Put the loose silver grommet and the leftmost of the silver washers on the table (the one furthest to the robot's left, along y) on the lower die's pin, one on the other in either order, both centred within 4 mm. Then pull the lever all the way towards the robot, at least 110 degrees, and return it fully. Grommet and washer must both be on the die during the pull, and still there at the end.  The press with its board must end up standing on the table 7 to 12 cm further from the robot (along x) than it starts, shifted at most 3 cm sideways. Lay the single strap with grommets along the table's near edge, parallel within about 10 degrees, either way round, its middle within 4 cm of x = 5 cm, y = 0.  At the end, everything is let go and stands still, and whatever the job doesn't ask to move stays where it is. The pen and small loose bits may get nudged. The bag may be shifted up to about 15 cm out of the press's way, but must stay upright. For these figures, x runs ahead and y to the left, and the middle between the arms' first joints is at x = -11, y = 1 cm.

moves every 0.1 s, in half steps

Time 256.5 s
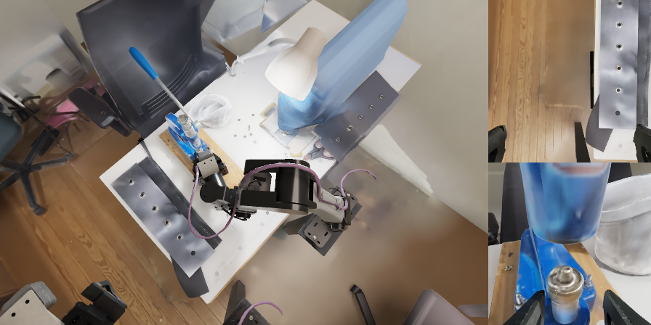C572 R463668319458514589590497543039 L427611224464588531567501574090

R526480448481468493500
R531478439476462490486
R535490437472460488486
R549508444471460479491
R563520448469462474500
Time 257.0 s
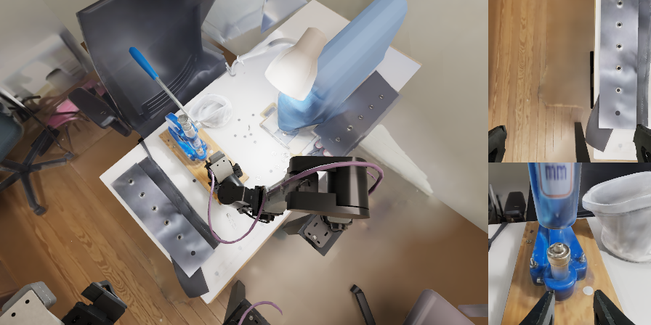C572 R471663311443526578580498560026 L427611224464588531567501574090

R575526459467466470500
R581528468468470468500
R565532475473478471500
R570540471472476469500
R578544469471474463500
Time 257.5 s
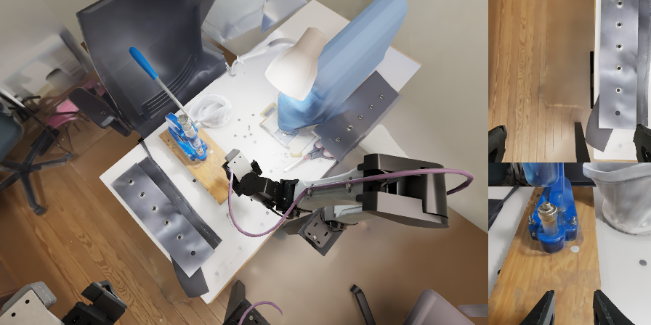C572 R486663307436547561568499573026 L427611224464588531567501574090

R572538475475480468500
R576534472475478468500
R584544468474474462500
R578544469476476466500
R575544467476476466500
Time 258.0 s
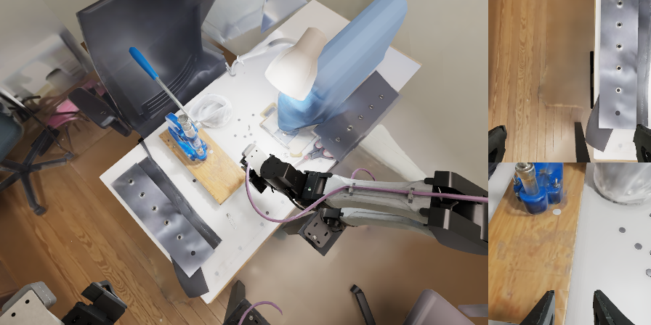C572 R499664307438561550562499579026 L427611224464588531567501574090

R571552462476474466500
R570550463475476468500
R554540466480480476500
R535544467483482482500
R521546471487486487500
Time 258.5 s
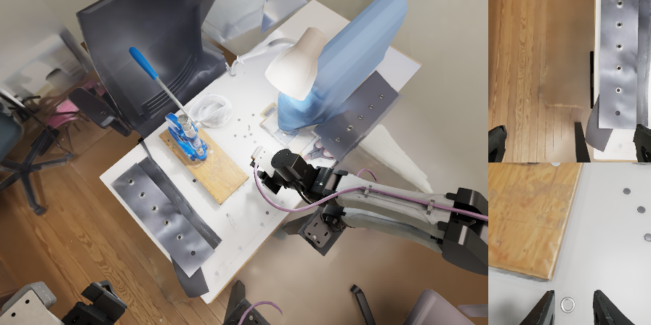C572 R508669304443573538554499584026 L427611224464588531567501574090

R514544478491490492500
R509536482493494496500
R502522489
R496514495
R495514497
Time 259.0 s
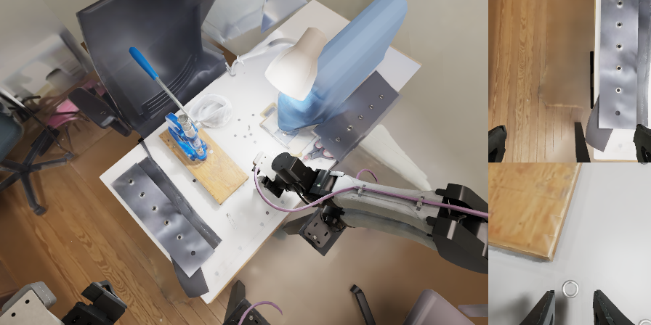C572 R511676302445576534552500585026 L427611224464588531567501574090

R498516496
R498510496
R498504496
R495498497
R498500496
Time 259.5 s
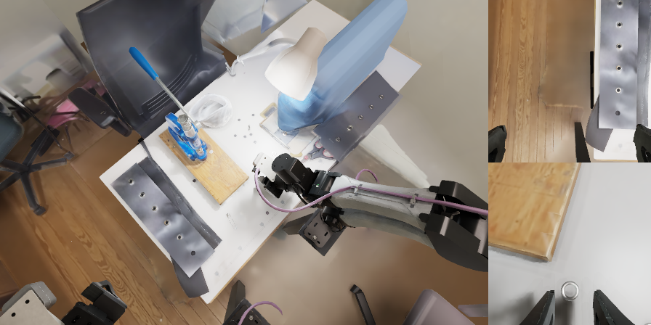C572 R511677302444576534552500585026 L427611224464588531567501574090

R499502494
R499502494
R500502496
R499502497
hold
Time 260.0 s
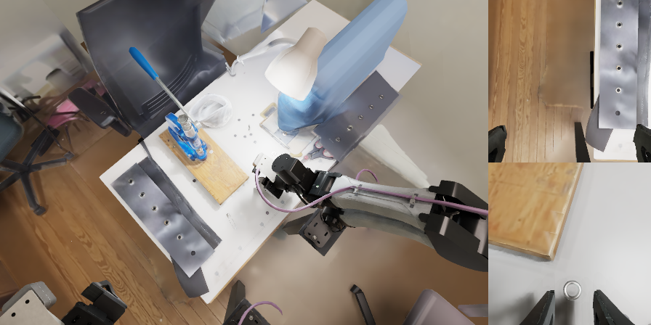C572 R511678302444576533551501586026 L427611224464588531567501574090

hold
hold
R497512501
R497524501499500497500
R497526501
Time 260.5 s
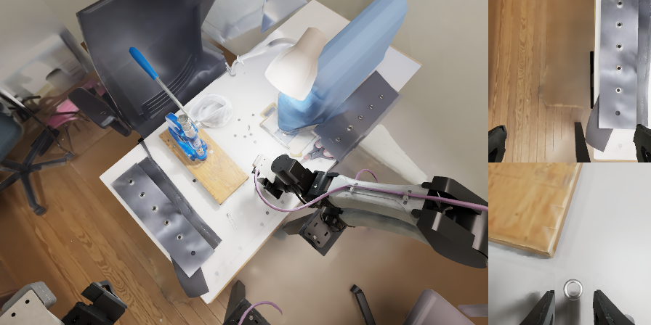C572 R511681301445577532551501586026 L427611224464588531567501574090

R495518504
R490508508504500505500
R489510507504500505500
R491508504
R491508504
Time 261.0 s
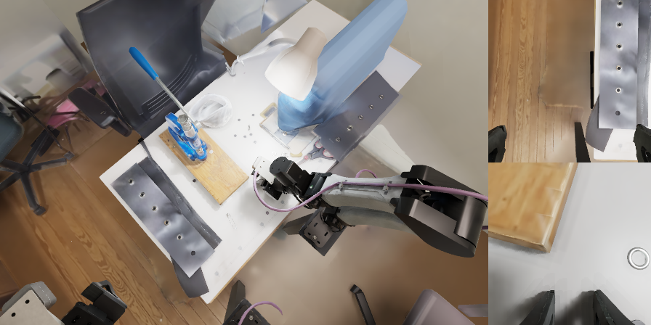C572 R511685301445577532551501586026 L427611224464588531567501574090

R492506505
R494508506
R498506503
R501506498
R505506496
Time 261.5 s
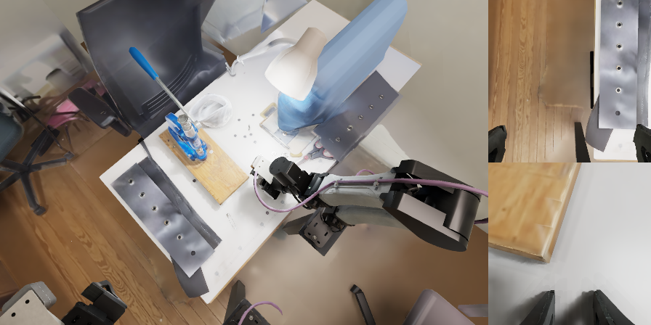C572 R509685302443575533551501586026 L427611224464588531567501574090

R505506496
R506506499
R504506498
R506506499
R505506496
R506506499
R506506499
R506506499
R507506497
R504480505
R501456513
R503442537499510497500
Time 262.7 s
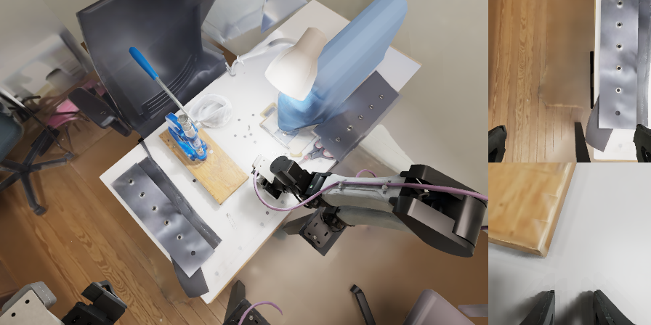C572 R511683303445577533552500585026 L427611224464588531567501574090

R496434559501518503500
R496454547499516502500
R497470546499516502500
R496478547501518503500
R495474558503522507500
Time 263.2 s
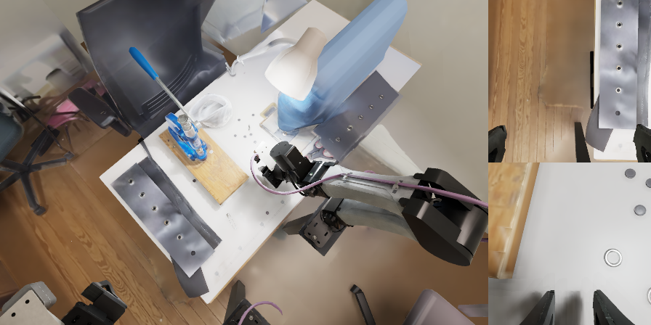C572 R513679311452579537562501578026 L427611224464588531567501574090

R490468557506520509500
R486470553508516510500
R483474546510512511500
R482478543510510511500
R480474544511508512500
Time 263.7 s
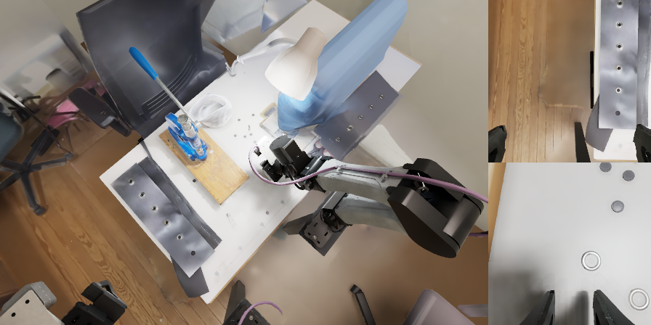C572 R514681315457581539568501574026 L427611224464588531567501574090

R477472545513508513500
R476472546512506515500
R474470545514506516500
R475466541515504514500
R472462534515502514500
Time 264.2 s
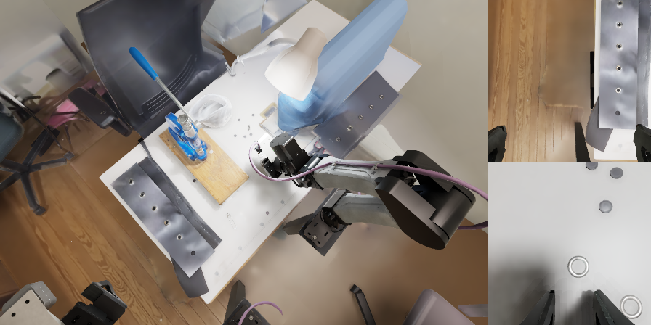C572 R515683318458581541570501571026 L427611224464588531567501574090

R474462531513502513500
R475464529511502512500
R475464529511502512500
R477468526510502511500
R485478517506502509500
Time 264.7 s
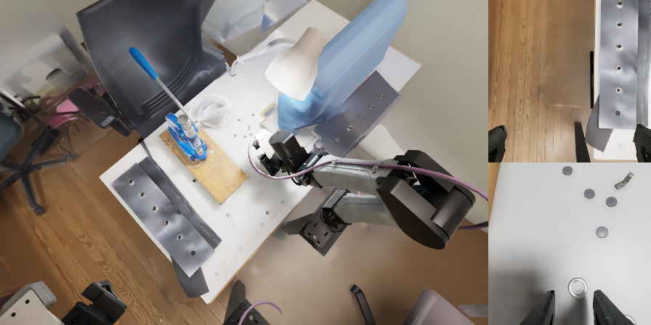C572 R512679321454577544570501571026 L427611224464588531567501574090

R496490507
hold
hold
hold
hold
R500512500
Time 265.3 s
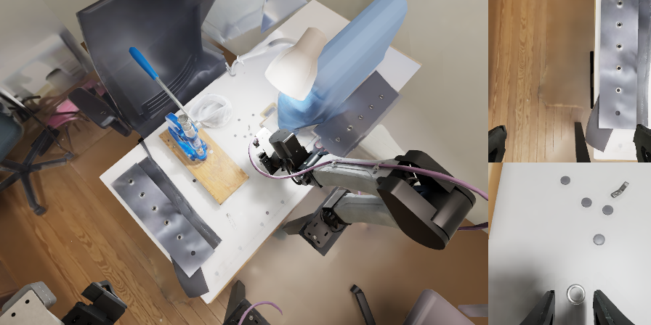C572 R511678322454576545571501571026 L427611224464588531567501574090

R502522501
R503530499
R508538495
R508534495
R506530494
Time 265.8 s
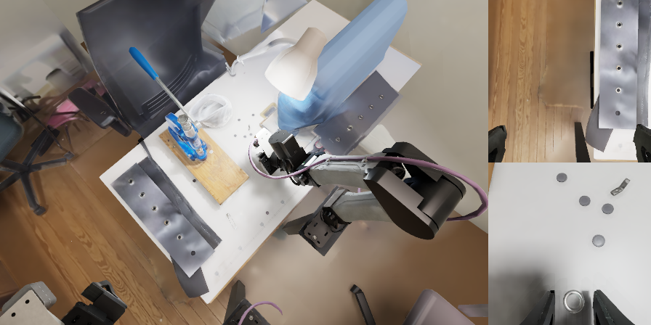C572 R511681323453575546571501570026 L427611224464588531567501574090

R506530494
R505532492
R506530490
R506522490
R506516490
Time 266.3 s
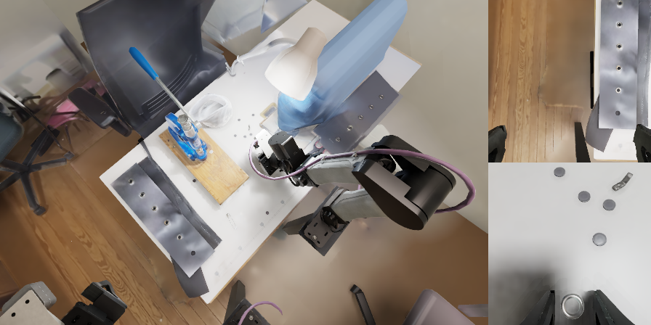C572 R511684324453575547571501570026 L427611224464588531567501574090

R506516490
R507518488496498495500
R508520486496498495500
R507518488496498495500
R505512492
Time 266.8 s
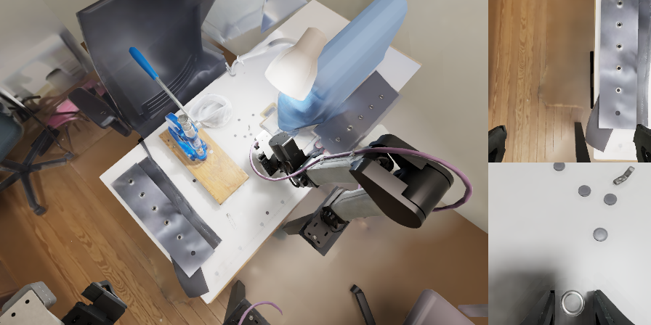C572 R512685323453575547571501570026 L427611224464588531567501574090

R503506495
R503506495
R503506495
R504506493
R505506496
R505506496
R505506496
R504506493
R503506495
R503506495
R503506495
R505506496
R505506496
R505506496
R503506495
R503506495
R503506495
R503506495
R503506495498500499495
R503506495498500499495
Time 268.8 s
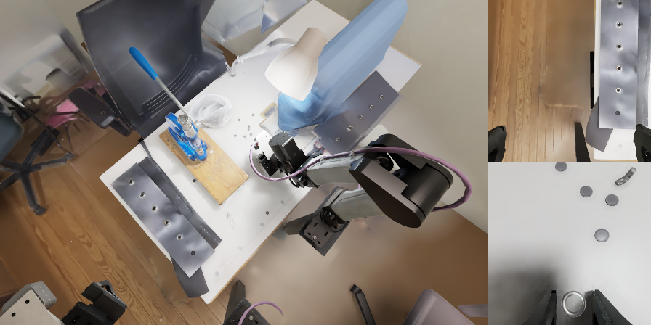C572 R511685323453575546571501571023 L427611224464588531567501574090

R505506496499500497495
R506504499499500497495
R506504499499500497495
R506504499499502497495
R506504499499502497495
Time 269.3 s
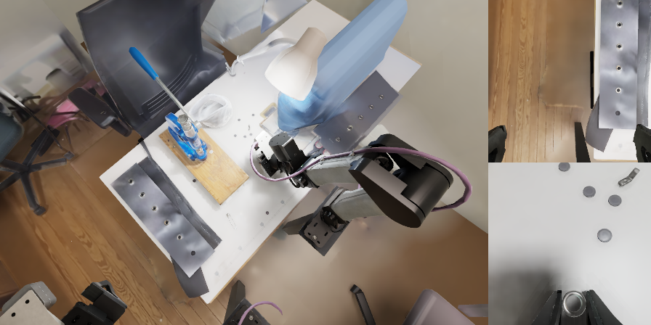C572 R511685323452575546570501571016 L427611224464588531567501574090

R504504500499502497495
R506504501499502497495
R506504501499502497495
R504502500499502497508
R504502500
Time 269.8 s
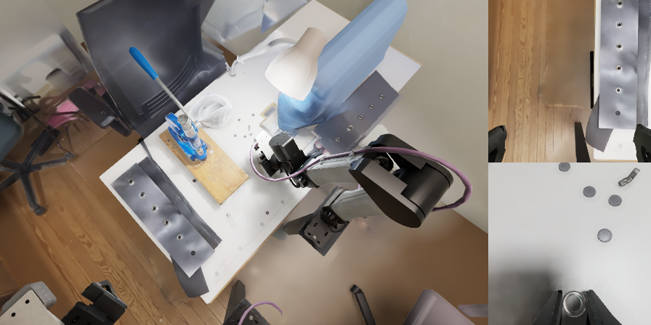C572 R511685323452575546570501571015 L427611224464588531567501574090

R504502500
R504502500
R503502499
R503502499
R504502500
R504502500
R504466500
R503428499
R480402495506494509500
R446382499518488523500
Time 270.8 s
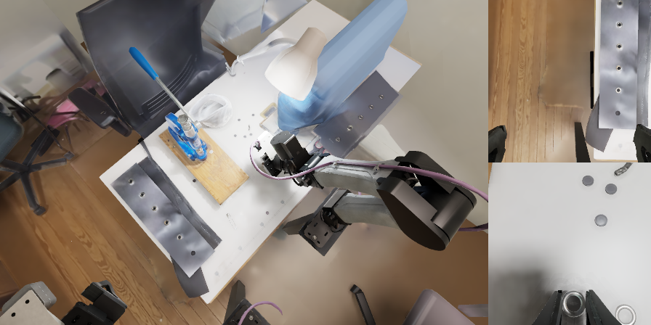C572 R513680319455579542569501572015 L427611224464588531567501574090

R415394496527480536500
R402404495530476542500
R390404499535476550500
R383396502537476558500
R377390501538474564500
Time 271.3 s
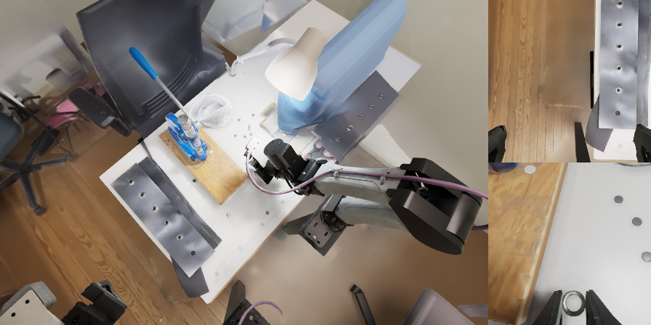C572 R502675313441570540557501582015 L427611224464588531567501574090

R373382499540472568500
R397386506536480560500
R391384508535482564500
R387382507537482565500
R400392506533484561500
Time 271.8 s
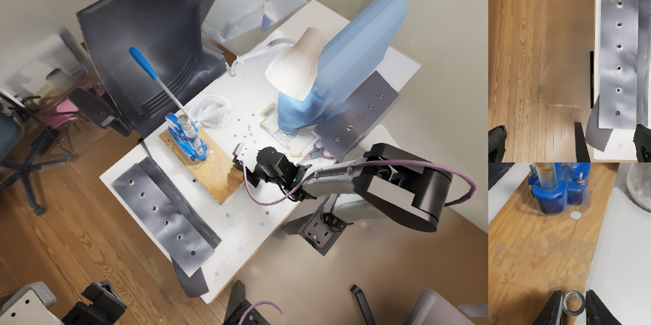C572 R489673310426556538546501589015 L427611224464588531567501574090

R401390511531490560500
R402384521532494562500
R404392522530496558500
R410390527528498557500
R425382526526500556500
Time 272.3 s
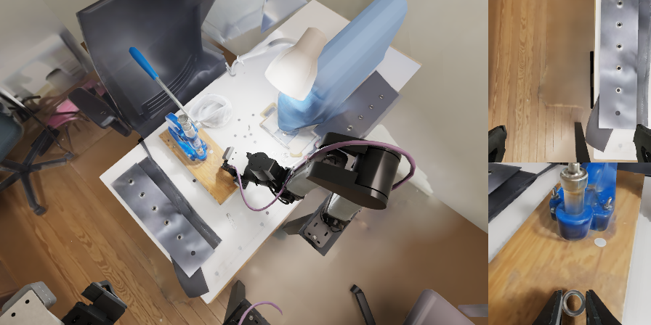C572 R479674310419545537542500591015 L427611224464588531567501574090

R432384526522500551500
R440392524519502545500
R443400523517502541500
R446408523516500538500
R450414520514500535500
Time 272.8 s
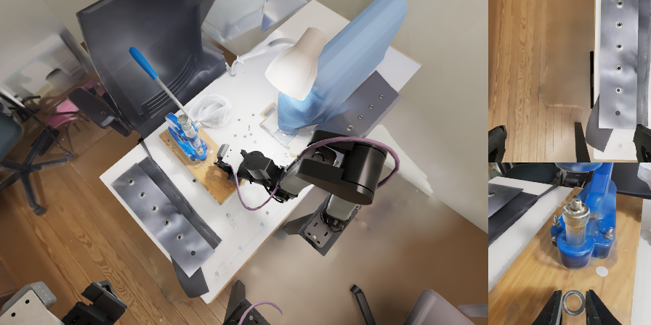C572 R474671312416539539542500591015 L427611224464588531567501574090

R450416520514500535500
R452414520514500535500
R459418517512500533500
R464418513513500532500
R465416514512500533500
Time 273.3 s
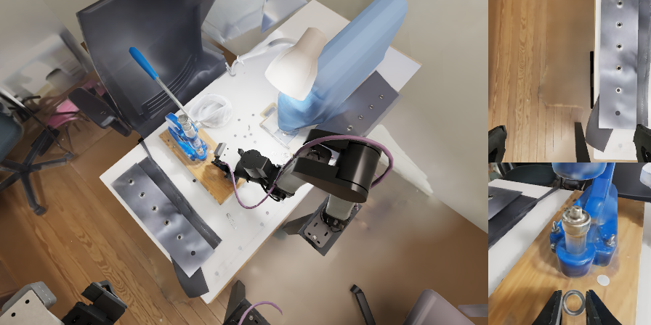C572 R472671313416538539542500591015 L427611224464588531567501574090

R465416514512500533500
R465416514512500533500
R469422511511500531500
R479436508510500525500
R486450503509500520500
